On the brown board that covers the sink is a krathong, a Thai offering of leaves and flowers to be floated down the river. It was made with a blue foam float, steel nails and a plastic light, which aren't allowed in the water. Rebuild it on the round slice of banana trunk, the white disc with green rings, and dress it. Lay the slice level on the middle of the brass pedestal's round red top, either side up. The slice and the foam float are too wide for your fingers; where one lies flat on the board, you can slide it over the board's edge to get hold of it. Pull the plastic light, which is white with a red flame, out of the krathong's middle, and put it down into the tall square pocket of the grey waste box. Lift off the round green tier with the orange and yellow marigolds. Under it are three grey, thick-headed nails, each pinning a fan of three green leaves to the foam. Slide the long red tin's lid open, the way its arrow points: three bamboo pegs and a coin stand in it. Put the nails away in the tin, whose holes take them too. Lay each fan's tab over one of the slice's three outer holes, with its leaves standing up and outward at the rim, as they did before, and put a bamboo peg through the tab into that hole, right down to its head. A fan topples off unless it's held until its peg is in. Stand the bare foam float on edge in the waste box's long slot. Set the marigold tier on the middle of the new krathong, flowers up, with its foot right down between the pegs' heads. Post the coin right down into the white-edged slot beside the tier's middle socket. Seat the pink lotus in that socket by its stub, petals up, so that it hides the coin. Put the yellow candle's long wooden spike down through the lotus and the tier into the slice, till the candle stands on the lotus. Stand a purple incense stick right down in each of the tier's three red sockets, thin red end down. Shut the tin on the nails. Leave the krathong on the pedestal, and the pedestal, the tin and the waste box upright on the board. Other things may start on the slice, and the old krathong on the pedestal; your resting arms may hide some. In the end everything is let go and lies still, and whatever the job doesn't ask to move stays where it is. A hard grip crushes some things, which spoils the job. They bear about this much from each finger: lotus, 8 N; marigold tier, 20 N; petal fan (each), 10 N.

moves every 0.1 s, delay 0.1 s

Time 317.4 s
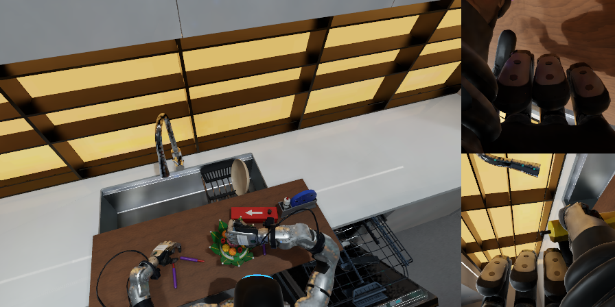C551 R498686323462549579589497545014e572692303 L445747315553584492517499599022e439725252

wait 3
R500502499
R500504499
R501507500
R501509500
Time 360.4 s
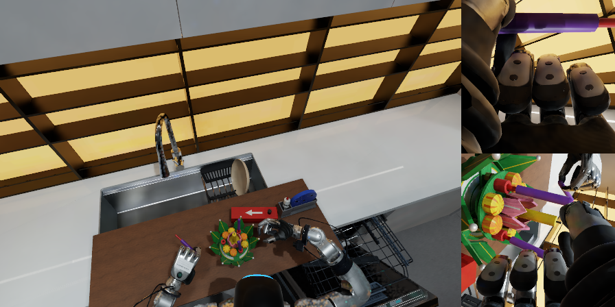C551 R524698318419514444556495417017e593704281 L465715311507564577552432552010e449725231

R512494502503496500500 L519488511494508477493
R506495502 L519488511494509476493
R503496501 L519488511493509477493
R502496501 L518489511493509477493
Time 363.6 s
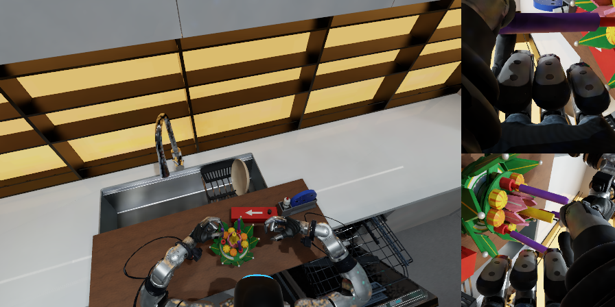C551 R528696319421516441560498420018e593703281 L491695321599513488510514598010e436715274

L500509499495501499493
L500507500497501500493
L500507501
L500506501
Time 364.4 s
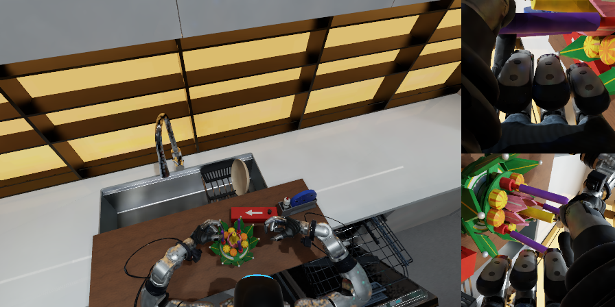C551 R528696319421516441560498420018e593703281 L491699320598509485512522597010e436717273

hold
hold
hold
hold
hold
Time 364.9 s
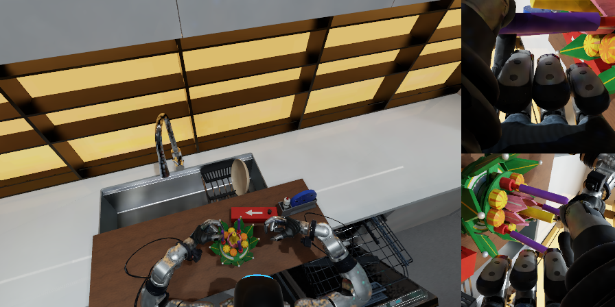C551 R528696319421516441560498420018e593703281 L491700321598510486512522597010e436717273

hold
L500501501502500500493
L500502501503500499493
L499503501504500499493
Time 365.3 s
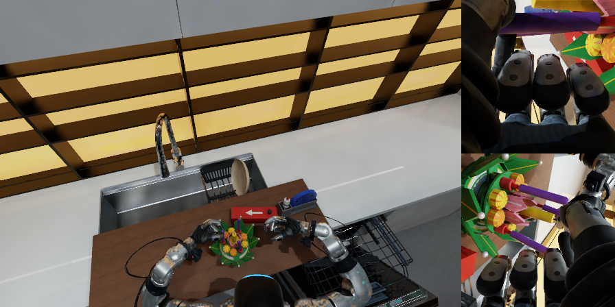C551 R528696319421516441560498420018e593703281 L491700321598510485512520597010e436717273

L499503501504500499493
L499501501503499500493
hold
hold
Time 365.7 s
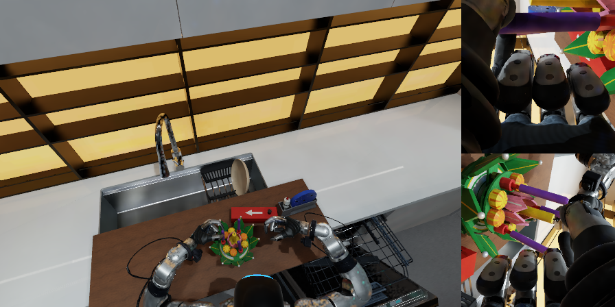C551 R528696319421516441560498420018e593703281 L491700321599509486513516598010e437720272

hold
hold
L499500500
L499501501
hold
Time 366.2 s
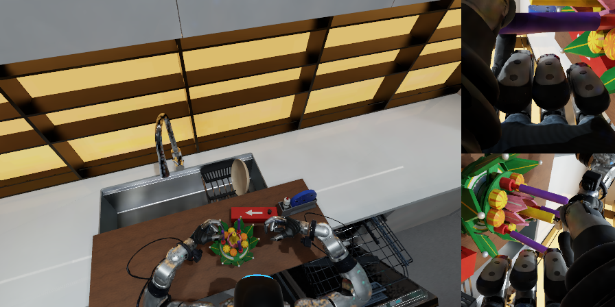C551 R528696319421516441560498420018e593703281 L491700321599509486512516598010e437720272

L500502502
L500503502
L500505501
L500505501
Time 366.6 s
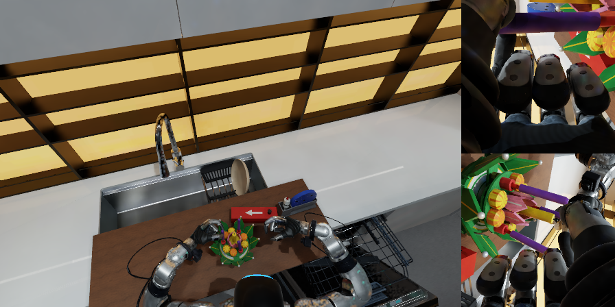C551 R528696319421516441560498420018e593703281 L491701321599510487512516598010e437720271

L501506501
L501506500
L501506500
L501506500
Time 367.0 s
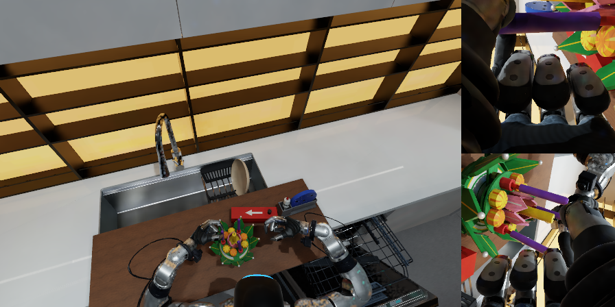C551 R528696319421516441560498420018e593703281 L491703322599510487512516598010e437721270

L501506500
L501505500
L501503500
L501502500
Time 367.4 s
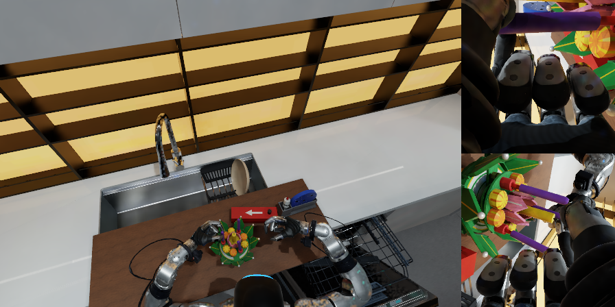C551 R528696319421516441560498420018e593703281 L491704322599510486512516598010e438722270

L501502500
L501502500
hold
hold
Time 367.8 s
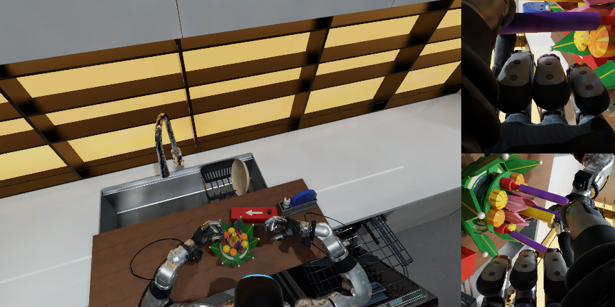C551 R528696319421516441560498420018e593703281 L491705322599510486512516598010e438723269

hold
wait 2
L500499500501500500517
L499499500501500500517
L499499500500500500511
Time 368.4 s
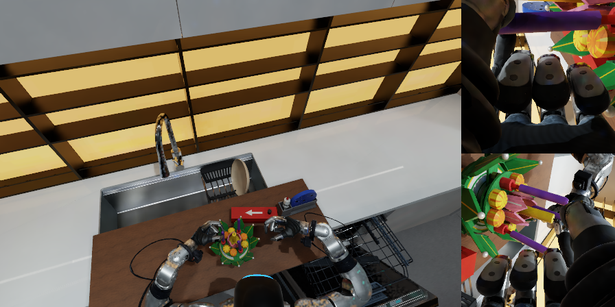C551 R528696319421516441560498420018e593703281 L491705322599510486512516598015e438723269

hold
hold
hold
L497498500
L496497500
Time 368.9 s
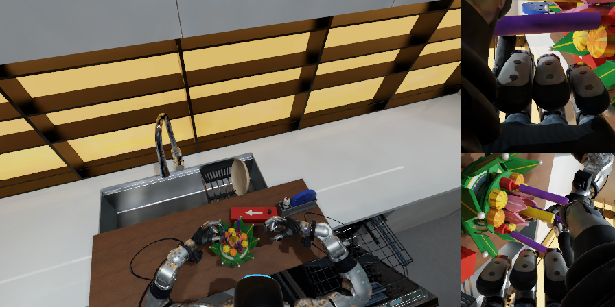C551 R528696319421516441560498420018e593703281 L491705322599510486512516598021e438722269

L491494501
L486492502
L479490502500500500500
L474489501501501500500
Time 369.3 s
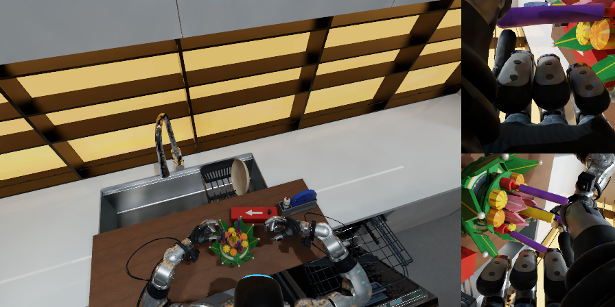C551 R528696319421516441560498420018e593703281 L488703322598510485513516598021e437720269

L469490498502502502500
L469491495502503503500
L475493495502502503500
L480495495502502503500
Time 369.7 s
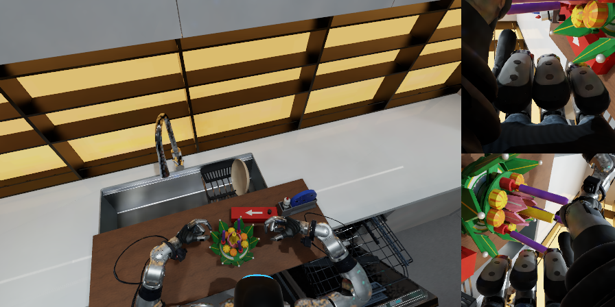C551 R528696319421516441560498420018e593703281 L478700320598512482516517597021e434717265

L482497495502502503500
L484497495502502503500
L486497496502501502500
L489498497501501502500
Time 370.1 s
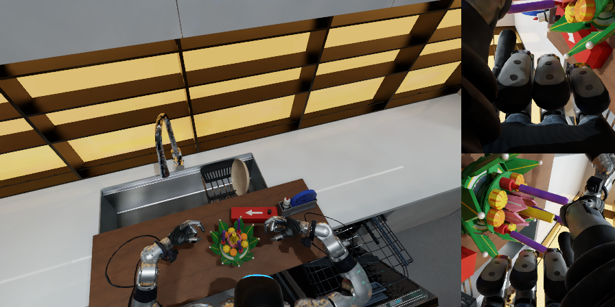C551 R528696319421516441560498420018e593703281 L472699318597515479519516597021e433715263

L492499498
L492499498501501502500
L492499497
L491499497501501502500
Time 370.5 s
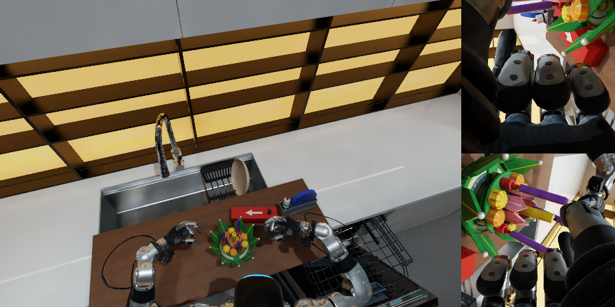C551 R528696319421516441560498420018e593703281 L470699317596516477521516597021e433714262

L493499498
L495499499
L497500500
hold
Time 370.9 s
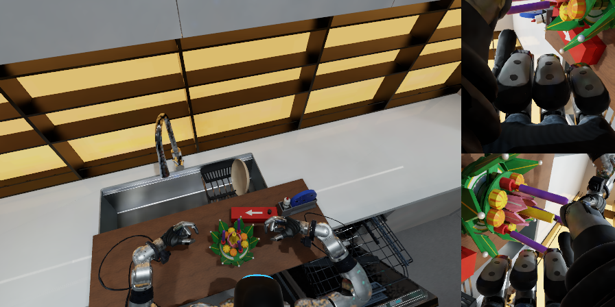C551 R528696319421516441560498420018e593703281 L468698317596517476521515596021e433713261

hold
hold
hold
hold
hold
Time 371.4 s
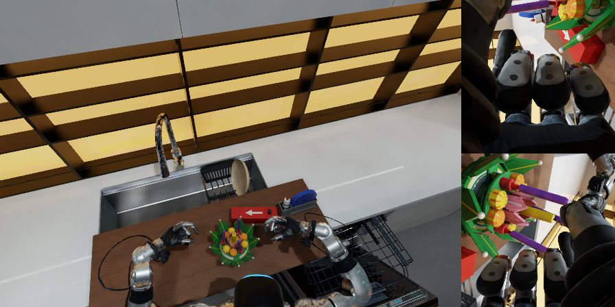C551 R528696319421516441560498420018e593703281 L467699317596517476521515597021e433713261

hold
hold
hold
hold
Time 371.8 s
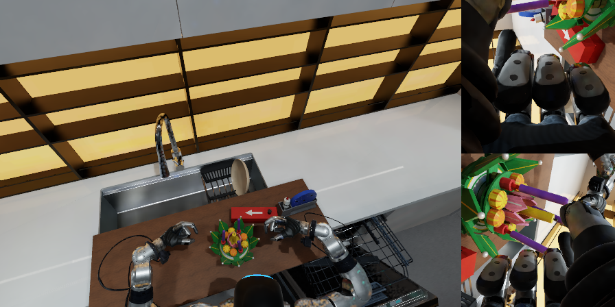C551 R528696319421516441560498420018e593703281 L467698317596517477521515597021e433713261

hold
hold
hold
hold
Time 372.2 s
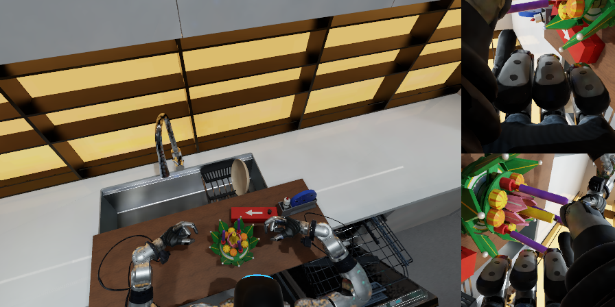C551 R528696319421516441560498420018e593703281 L467698317596517477521515597021e433713261

done
